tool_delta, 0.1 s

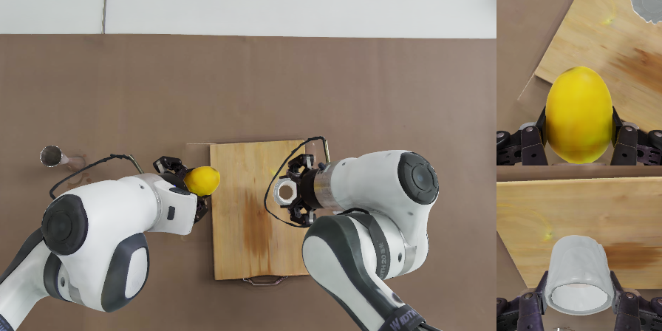R 93 745 49, -39 92 1, 2 2 -100, 59. L -95 723 63, 33 92 22, 50 3 -86, 60. Camera 856, 2 99 14, 100 -2 0

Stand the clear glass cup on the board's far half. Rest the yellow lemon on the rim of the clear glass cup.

R475477531501502509460 L501506495493500509460
